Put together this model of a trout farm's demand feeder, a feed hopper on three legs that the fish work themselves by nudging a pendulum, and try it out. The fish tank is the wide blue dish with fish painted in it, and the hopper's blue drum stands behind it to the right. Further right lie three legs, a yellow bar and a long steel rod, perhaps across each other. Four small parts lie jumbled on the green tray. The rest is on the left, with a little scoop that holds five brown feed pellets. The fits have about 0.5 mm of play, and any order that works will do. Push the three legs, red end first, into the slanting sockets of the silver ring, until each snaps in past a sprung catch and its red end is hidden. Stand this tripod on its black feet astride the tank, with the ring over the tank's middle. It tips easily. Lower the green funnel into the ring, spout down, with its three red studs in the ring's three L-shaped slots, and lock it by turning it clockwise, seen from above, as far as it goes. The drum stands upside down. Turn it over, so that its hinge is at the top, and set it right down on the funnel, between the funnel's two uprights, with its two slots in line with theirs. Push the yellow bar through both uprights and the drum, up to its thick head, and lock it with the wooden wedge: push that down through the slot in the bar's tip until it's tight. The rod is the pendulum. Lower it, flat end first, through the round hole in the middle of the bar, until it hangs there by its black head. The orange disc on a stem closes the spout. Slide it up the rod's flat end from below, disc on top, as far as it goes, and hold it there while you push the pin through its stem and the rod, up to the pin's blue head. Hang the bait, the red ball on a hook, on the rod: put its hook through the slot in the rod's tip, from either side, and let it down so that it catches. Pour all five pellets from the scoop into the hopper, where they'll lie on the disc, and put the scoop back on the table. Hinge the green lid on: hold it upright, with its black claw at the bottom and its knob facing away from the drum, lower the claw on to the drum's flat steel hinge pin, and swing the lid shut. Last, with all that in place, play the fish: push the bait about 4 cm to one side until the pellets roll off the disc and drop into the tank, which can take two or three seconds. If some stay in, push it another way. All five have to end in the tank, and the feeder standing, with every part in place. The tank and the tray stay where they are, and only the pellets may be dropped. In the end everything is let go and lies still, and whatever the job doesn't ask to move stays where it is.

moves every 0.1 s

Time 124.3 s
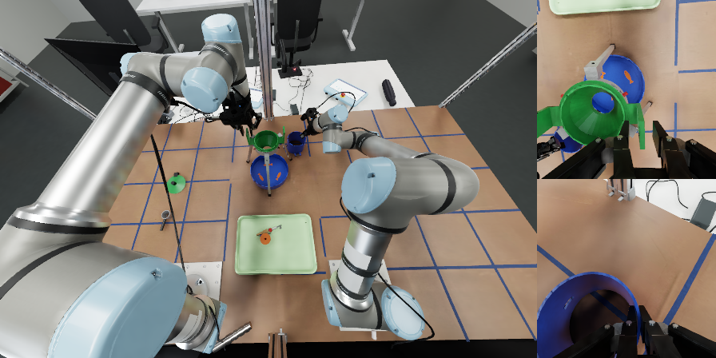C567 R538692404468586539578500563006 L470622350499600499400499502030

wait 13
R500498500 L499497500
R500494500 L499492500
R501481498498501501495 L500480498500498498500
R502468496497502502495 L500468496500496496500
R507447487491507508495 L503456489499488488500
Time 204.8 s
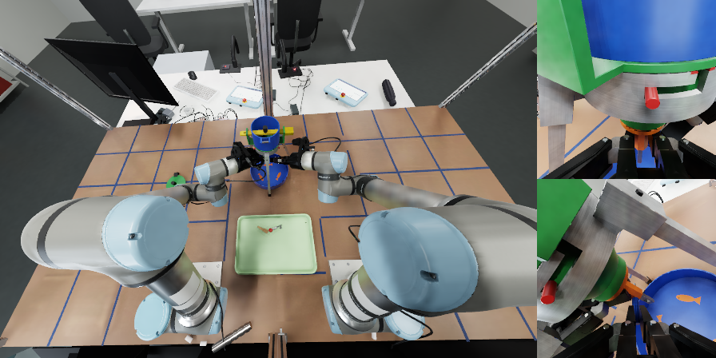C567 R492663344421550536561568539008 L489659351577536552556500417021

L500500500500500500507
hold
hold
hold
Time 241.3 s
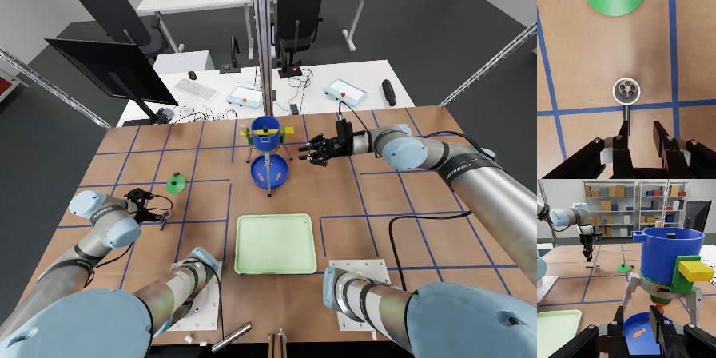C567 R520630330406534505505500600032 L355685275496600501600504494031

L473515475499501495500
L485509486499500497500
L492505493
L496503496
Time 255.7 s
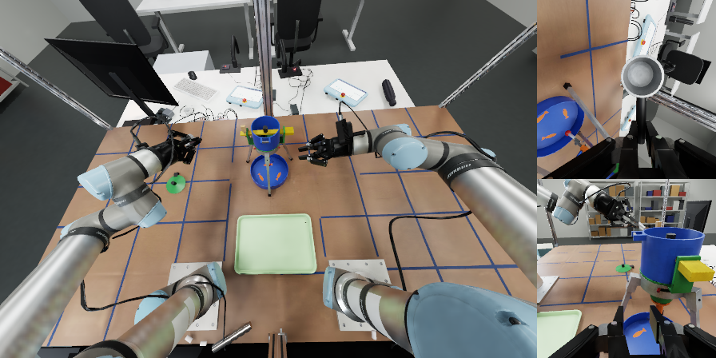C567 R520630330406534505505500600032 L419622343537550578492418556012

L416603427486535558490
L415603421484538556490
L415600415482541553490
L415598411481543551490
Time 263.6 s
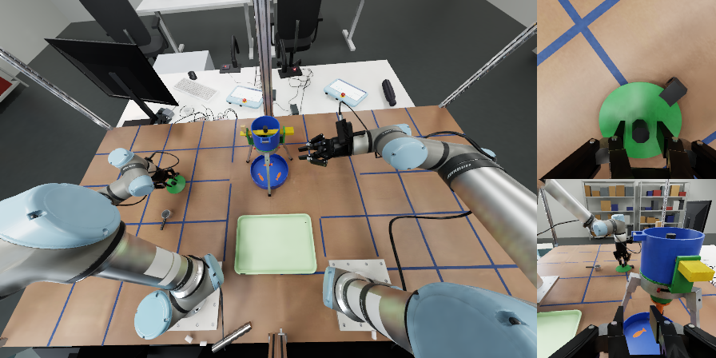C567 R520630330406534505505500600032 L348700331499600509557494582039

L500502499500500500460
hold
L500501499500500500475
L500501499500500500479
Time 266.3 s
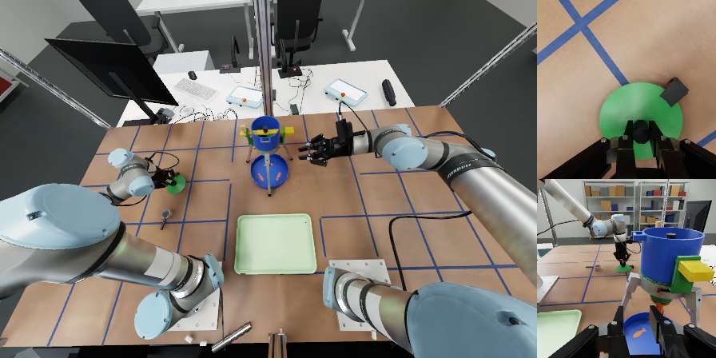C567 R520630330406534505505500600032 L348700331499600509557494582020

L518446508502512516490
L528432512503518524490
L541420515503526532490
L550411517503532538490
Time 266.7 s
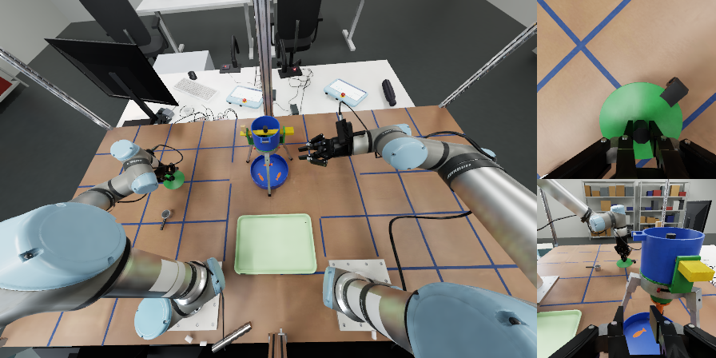C567 R520630330406534505505500600032 L354685333482598512568504573020

L558405517502538541490
L563401516500541542490
L567399514498543542490
L570397512496544541490
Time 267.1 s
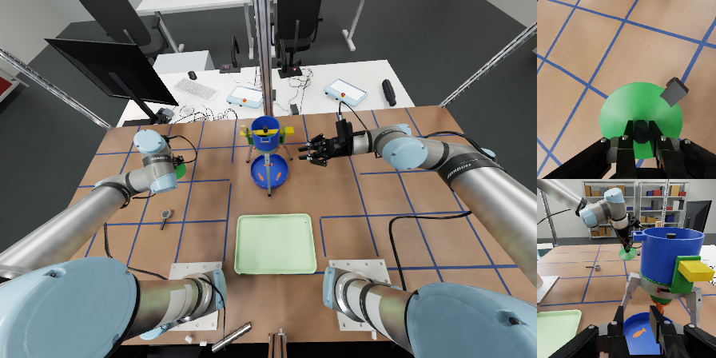C567 R520630330406534505505500600032 L366665337459589521582526551020

L574398509494545540490
L576398506493546539490
L579400504492547538490
L582402501491547537490
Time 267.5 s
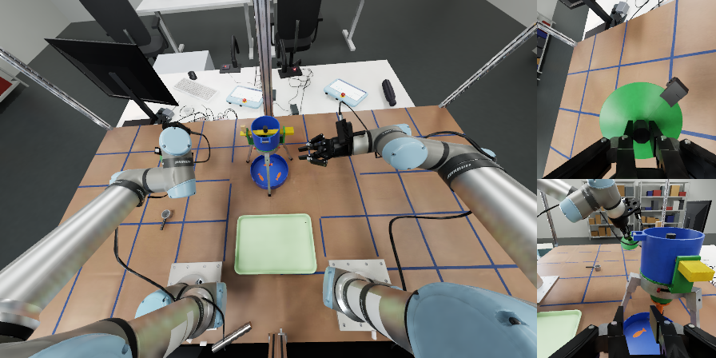C567 R520630330406534505505500600032 L386639340442572538580559511020

L586406498490548536490
L588409496490548536490
L592414493490548536490
L594419491491549536490
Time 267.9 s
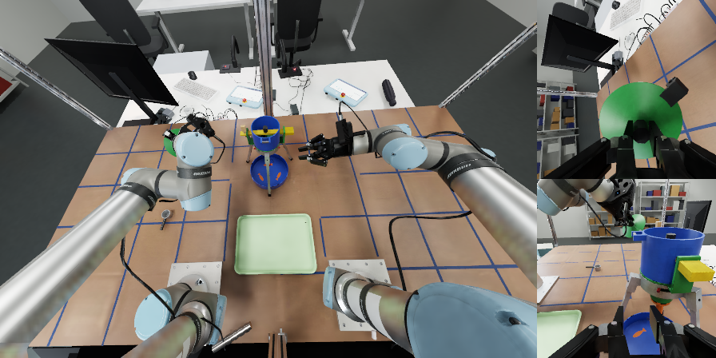C567 R520630330406534505505500600032 L408618340441558556556579476020

L597425488493548537490
L600430486495548538490
L603437484498547539490
L605443482501547539490
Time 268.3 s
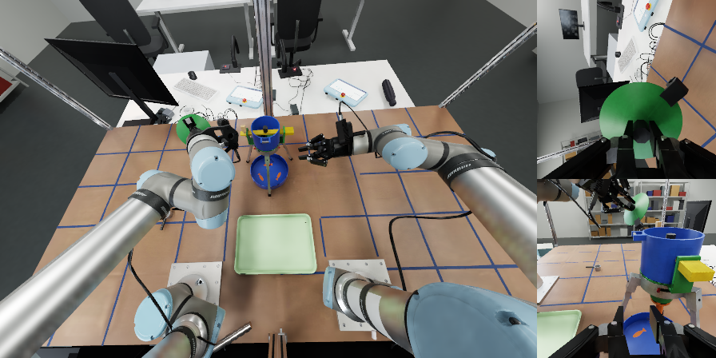C567 R520630330406534505505500600032 L432601338452545575515589456020

L608450480504545541490
L610457479507544542490
L612466478512541543490
L614471476516539543490
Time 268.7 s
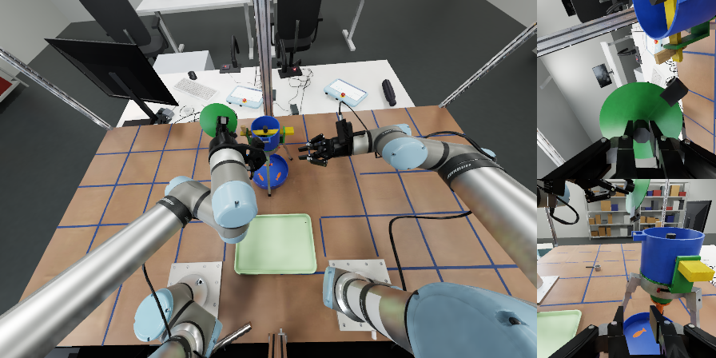C567 R520630330406534505505500600032 L455591334469531590474588461020

L607481477518535540490
L599490477520530537490
L577501481517522529490
L558509485514516521490
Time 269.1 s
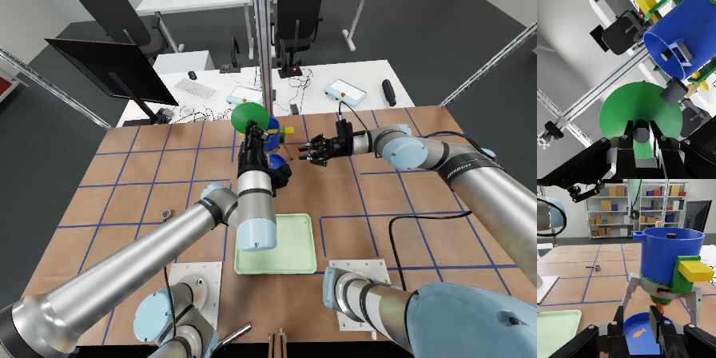C567 R520630330406534505505500600032 L482588329491508599436576488020

L536513490509510513490
L521514494506505507490
L511511497503503504490
L505508498
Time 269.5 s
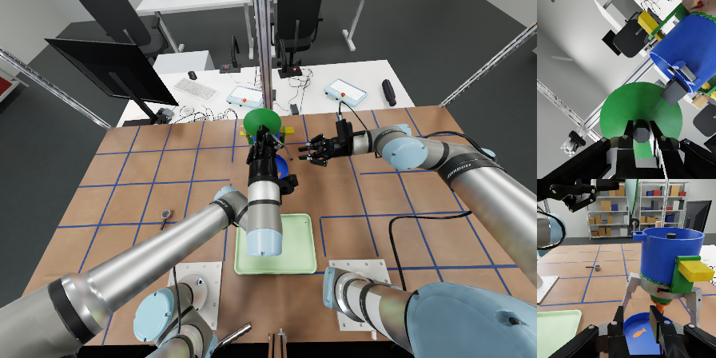C567 R520630330406534505505500600032 L489591327497502600429571497020

L502504499
L501502499
hold
hold
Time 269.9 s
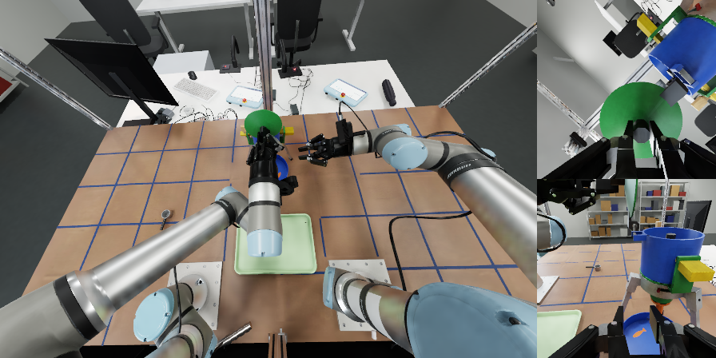C567 R520630330406534505505500600032 L489591327498501600429570498020

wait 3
L500500501501500500490
L500501501
L500501502502501499490
hold
L500501502
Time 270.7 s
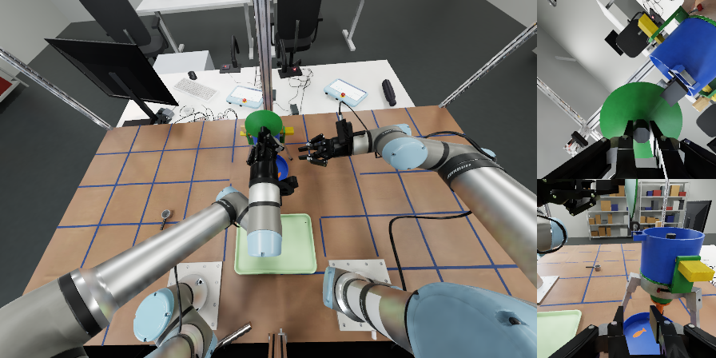C567 R520630330406534505505500600032 L490592327499500600429570499020

hold
hold
hold
hold
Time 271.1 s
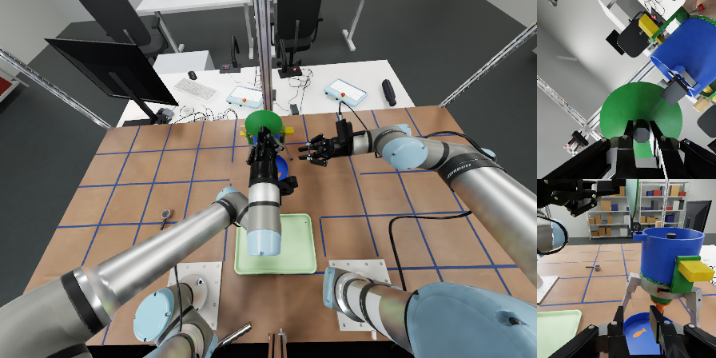C567 R520630330406534505505500600032 L489592328499499600429571500020

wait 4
L500501499
hold
L500502499
L500504499
L500505499
L500507500
L500509500
L500510500
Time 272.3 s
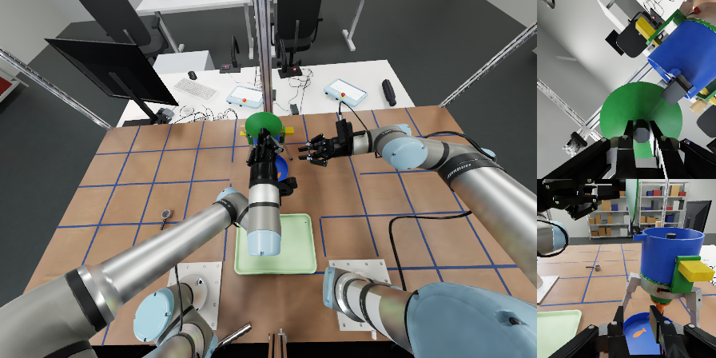C567 R520630330406534505505500600032 L489594327499500600429571499020

L500509500
L500509500
L500506500
L501505500
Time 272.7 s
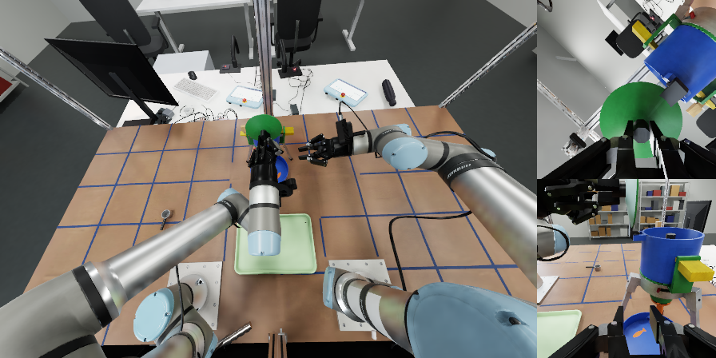C567 R520630330406534505505500600032 L489595327499500600429571499020

L501503500
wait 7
L500500501
L500499501499499500490
L500499504495499500490
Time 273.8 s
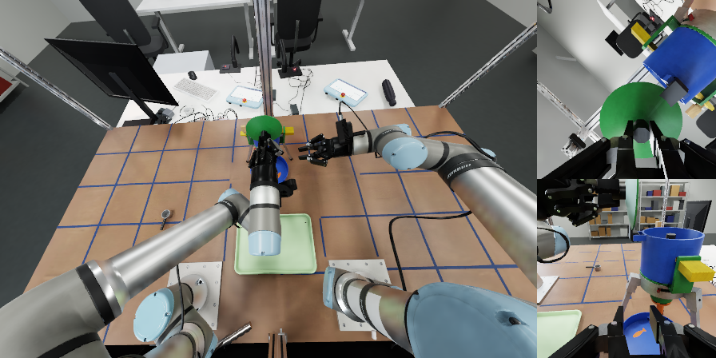C567 R520630330406534505505500600032 L490596327499500600429571499020

L500498506491499500490
L499497508486499500490
L499496510483500500490
L498496512481500500490
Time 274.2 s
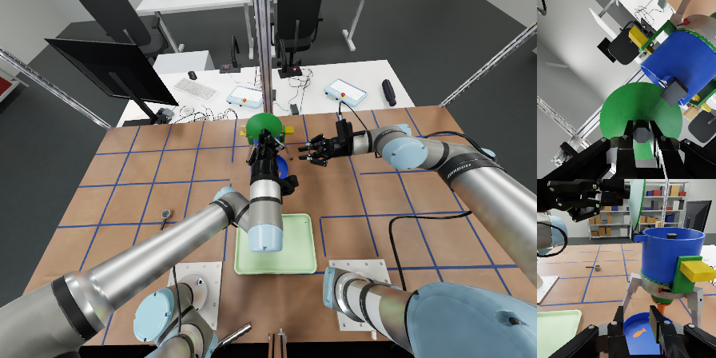C567 R520630330406534505505500600032 L490596329498510599429570492021

L498497513480500499490
L498497514478500499490
L498498514477500499490
L498499516475500499490
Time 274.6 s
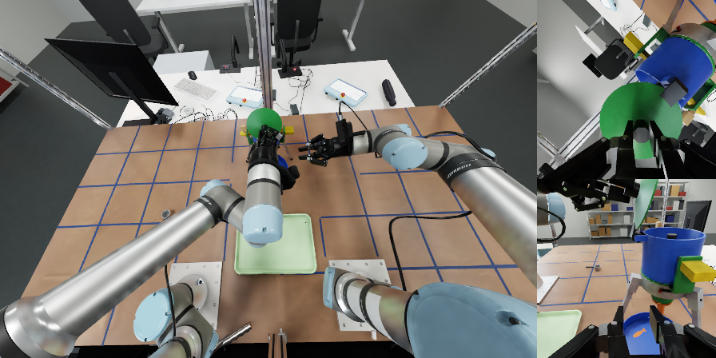C567 R520630330406534505505500600032 L490596333498527596430568479021

L498500517473500500490
L498501518471500500490
L498502518469500500490
L498504518468499499490
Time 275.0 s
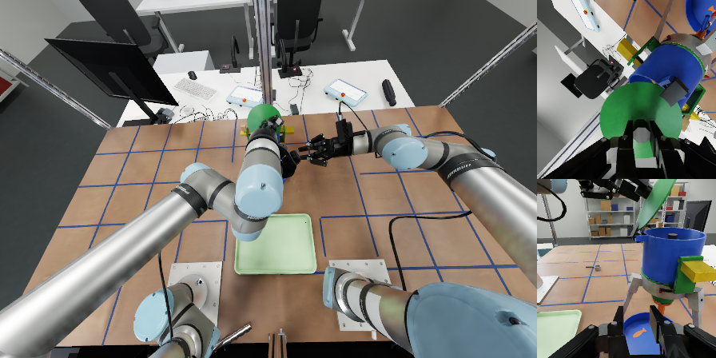C567 R520630330406534505505500600032 L490596338498549587430561464021

L498505518467499499490
L498507518466499499490
L498508518466499499490
L498510517466500499490
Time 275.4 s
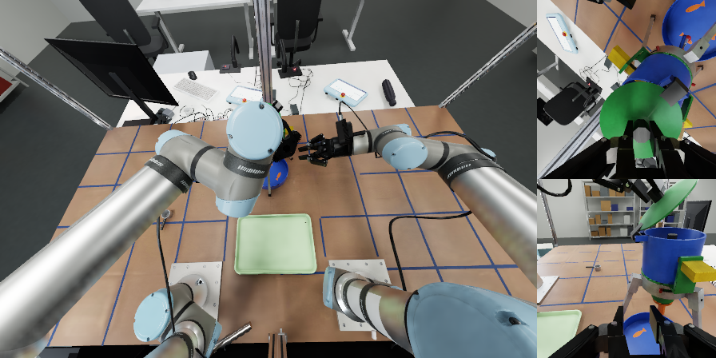C567 R520630330406534505505500600032 L490597342498569573430551450021

L498511516467500499490
L498513516467500499490
L498514515467500499490
L499515514467500500490
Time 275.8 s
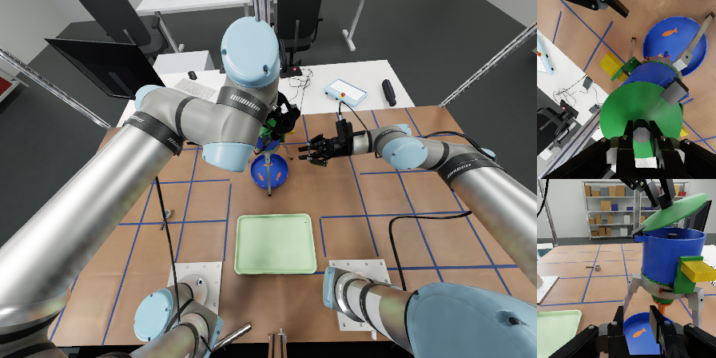C567 R520630330406534505505500600032 L489600346499588548431534436021

L499515513467500500490
L499515511469500500490
L499515509472500499490
L499513507476500499490
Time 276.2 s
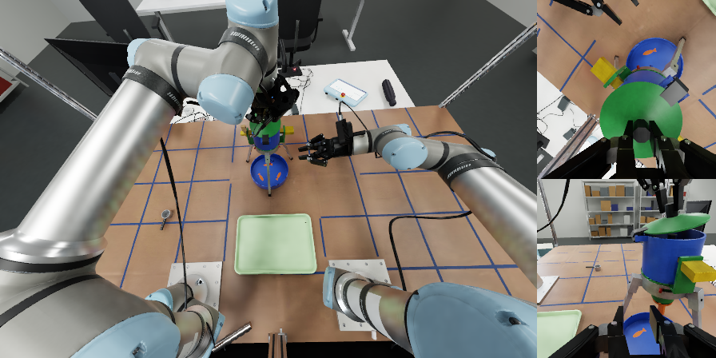C567 R520630330406534505505500600032 L489604349499597524431517430021

L499512506479500499490
L499510505483500500490
L499508504486500500490
L499506502490500500490
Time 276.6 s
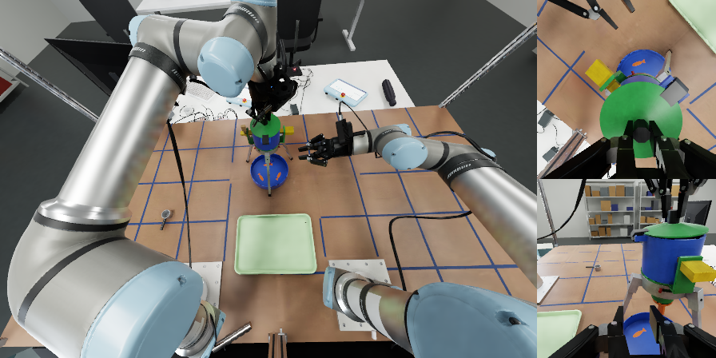C567 R520630330406534505505500600032 L489606350500600509431506428021

L499504502494500500490
L499502501496500500490
hold
hold
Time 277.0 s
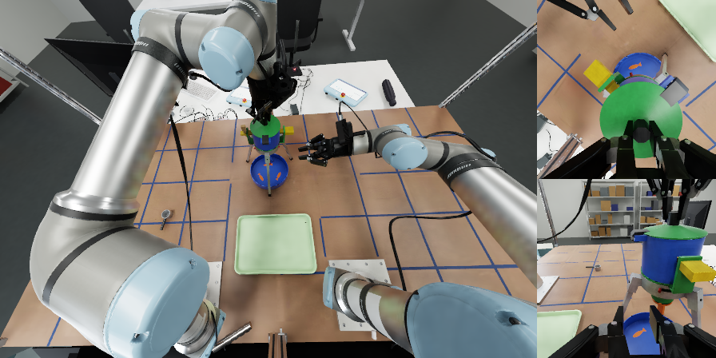C567 R520630330406534505505500600032 L489607351500600505431503428021

hold
hold
hold
hold
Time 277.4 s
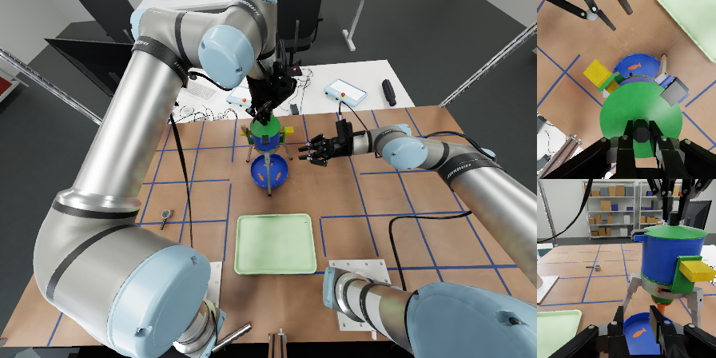C567 R520630330406534505505500600032 L489607351500600504431502428021

hold
hold
hold
hold
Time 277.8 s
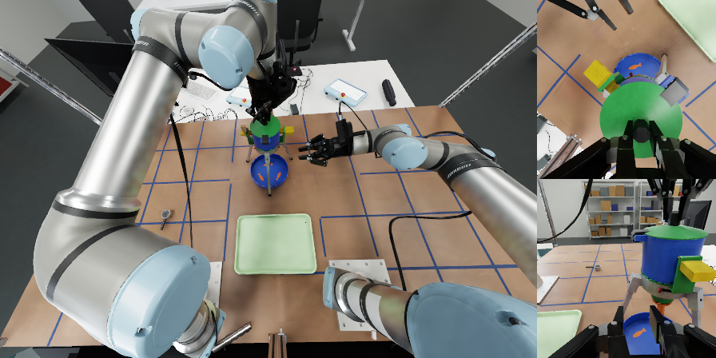C567 R520630330406534505505500600032 L489607351500600504431503428021

hold
hold
hold
hold
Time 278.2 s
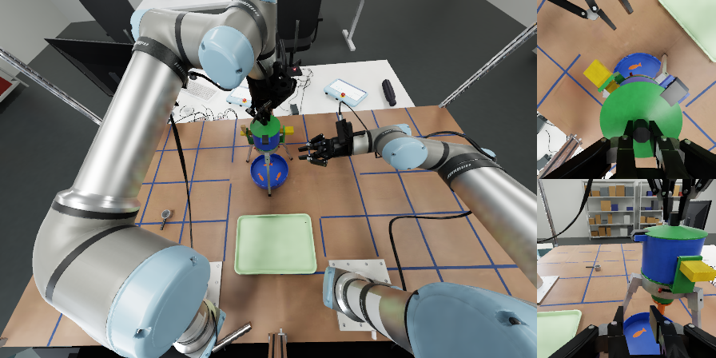C567 R520630330406534505505500600032 L489607351500600504431503428021

hold
hold
hold
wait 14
L500500500500500500519
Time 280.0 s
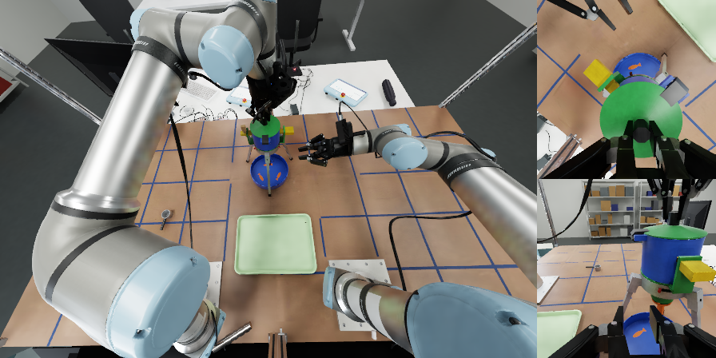C567 R520630330406534505505500600032 L489607351500600504431503428021

L500499500500500500519
L500499500500500500519
L500499500500500500519
L500500500500500500512
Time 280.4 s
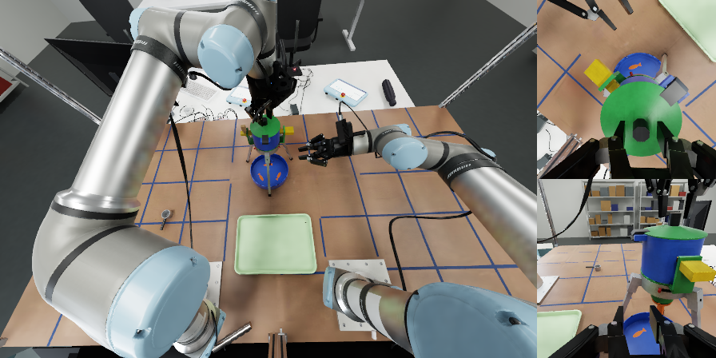C567 R520630330406534505505500600032 L489607351500600504431503428039

hold
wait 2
R499505501500502499500 L500497500
R498511502 L500493500
R496526504499506497500 L496483500
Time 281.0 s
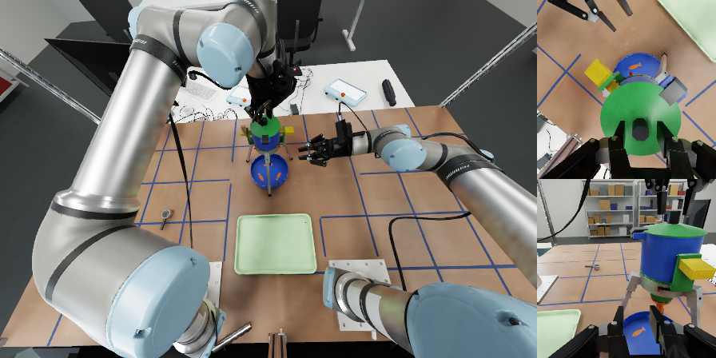C567 R520631331406535506506500600032 L489606351500600504431503428039

R494539507498508495500 L493475502
R492554510498512494500 L477473505
R491566512498515494500 L462473508
R491573512498517494500 L441480512
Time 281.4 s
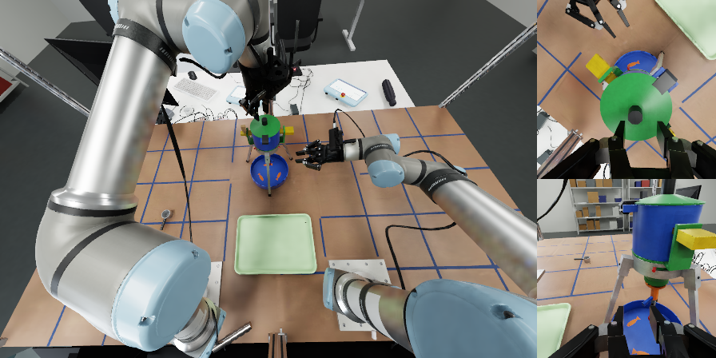C567 R519641333408538512513501599032 L486601351500600504431503428039

R491576511499519495500 L424487515
R491578509499520497500 L411490516
R492580508500520498500 L404495517
R491582506501521500500 L400497518
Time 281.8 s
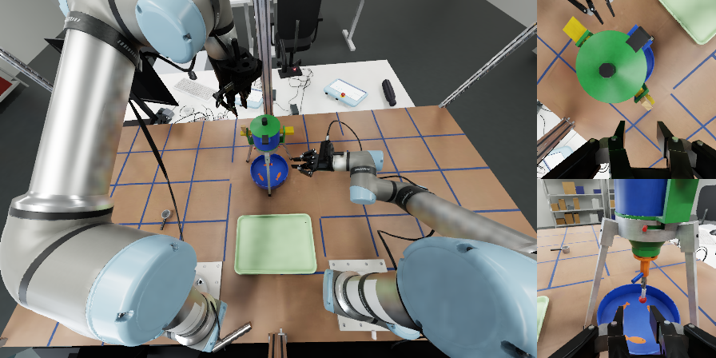C567 R517660336413542526529501596032 L465598355500600504431503428039

R490584505501521502500 L399498518
R484578506502520503500 L405499517
R478573507502518504500 L412499516
R467560511502515504500 L431499512
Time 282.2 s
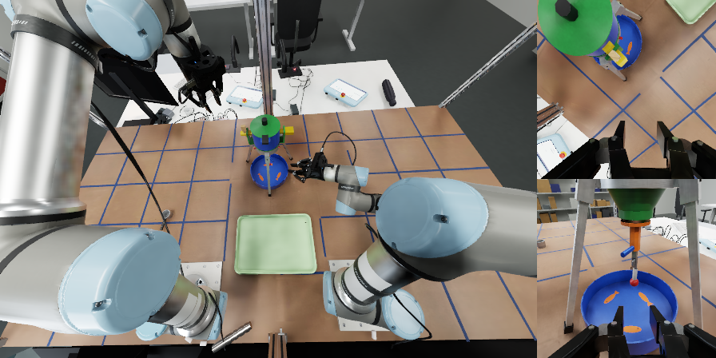C567 R515674338417542536540500592032 L444597359500600504431503428039

R457547516502511503500 L447499509
R450533521501507502500 L466499506
R447521525501504502500 L480499503
R452513523 L489499502
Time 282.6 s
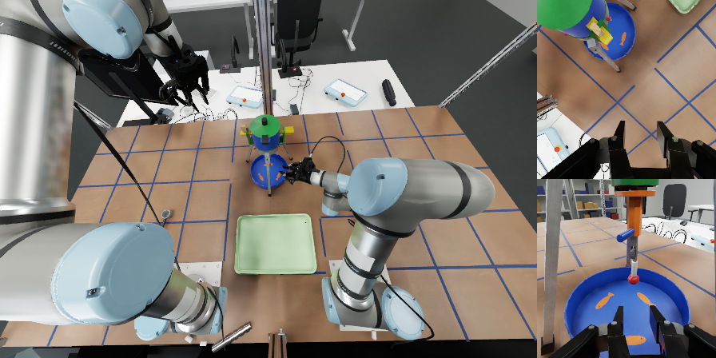C567 R503685343419539544548500588032 L432597361500600504431503428039

R457509521 L494499501
R469505516 L497499500
R479504511
R488502506
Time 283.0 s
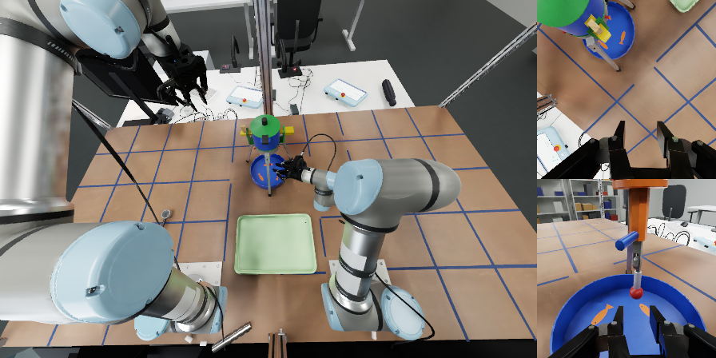C567 R495687347419539545549500587032 L431597361500600504431503428039

R493501504
R497501502
R498501501
hold
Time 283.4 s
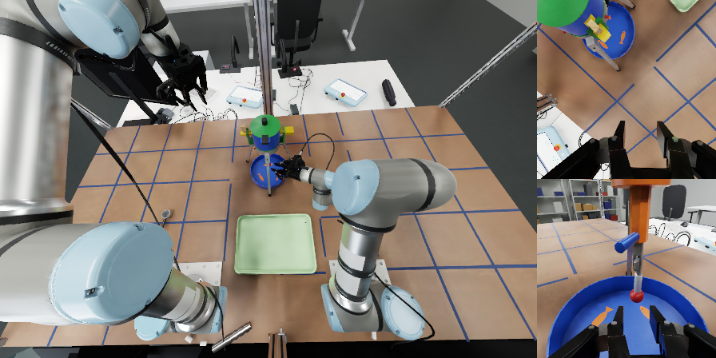C567 R494687348419539545549500587032 L431597361500600504431503428039

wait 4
R499500501
R498500502
R493501505
R488501508
R482502512
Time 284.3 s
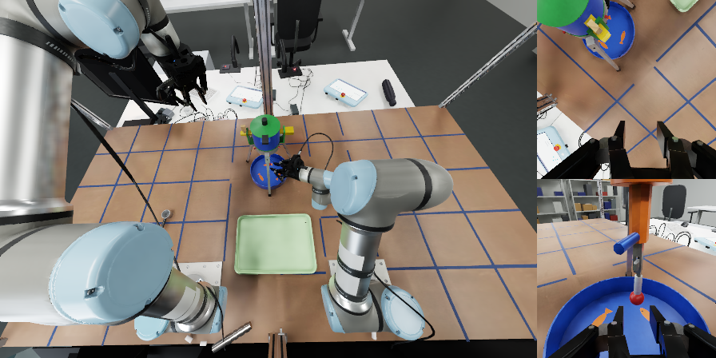C567 R492687349419539545549500587032 L431597361500600504431503428039

R477502514
R477503515500501500500
R477503515499502499500
R484502513499504499500
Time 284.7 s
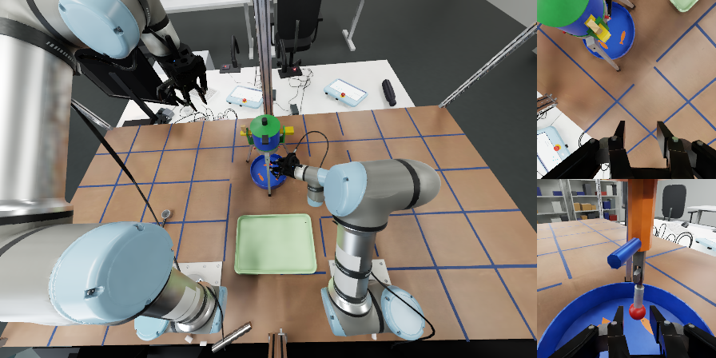C567 R487688352420539545549500587032 L431597361500600504431503428039

R491502512499506499500
R500501510499509499500
R506500509499511499500
R511500508499513499500
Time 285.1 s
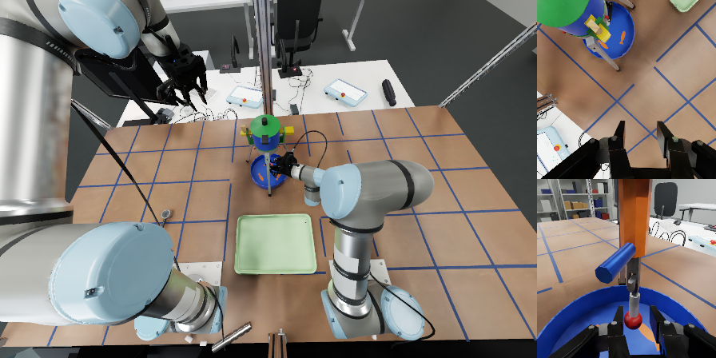C567 R486688355423540549554500584032 L431597361500600504431503428039

R514500507499514498500
R515499506499514498500
R516497506499514498500
R516497506499514498500
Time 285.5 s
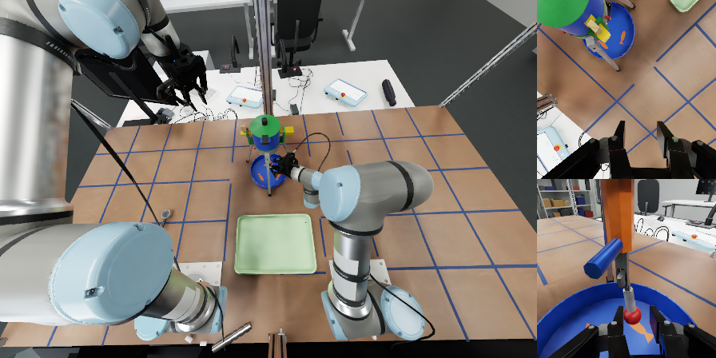C567 R489689357430542558564500577032 L431597361500600504431503428039

R516497506499514499500
R516497506499515499500
R516497506499514499500
R515497506499513499500
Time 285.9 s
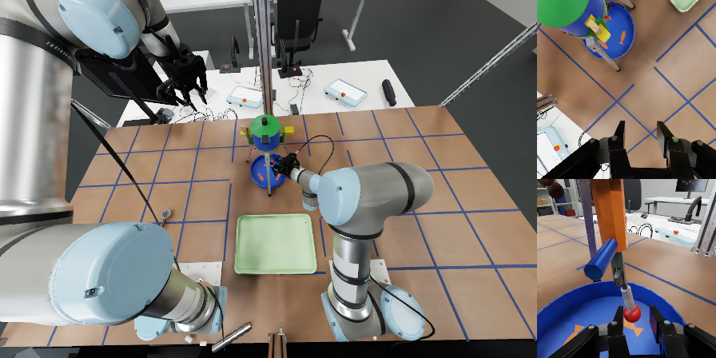C567 R493689358438543566573500568032 L431597361500600504431503428039

R513497505499511499500
R510497504499509499500
R507497502499506499500
R504497501500504500500
